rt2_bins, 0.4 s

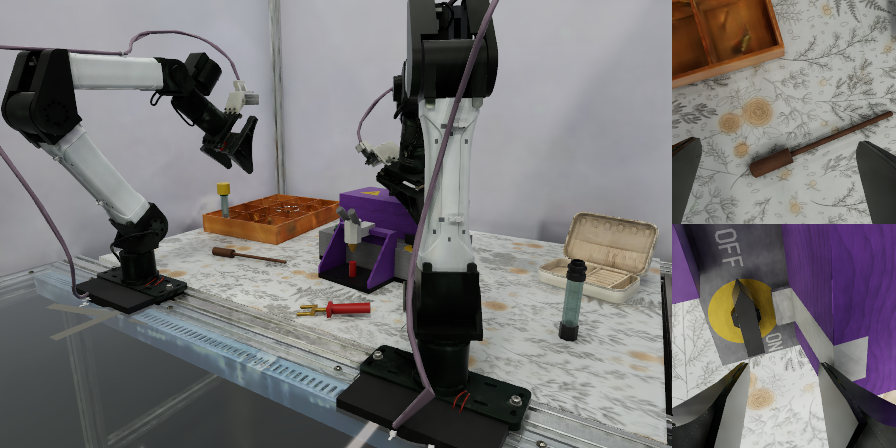R 331 -138 141, 31 21 -93, 93 -25 25, 42. L 267 290 217, 74 -19 -65, -25 -97 0, 92. Camera -482 -471 350, 81 53 -26, 55 -84 -1

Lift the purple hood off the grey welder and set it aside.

0 139 139 139 143 120 89 77 128 128 128 128 128 128 0
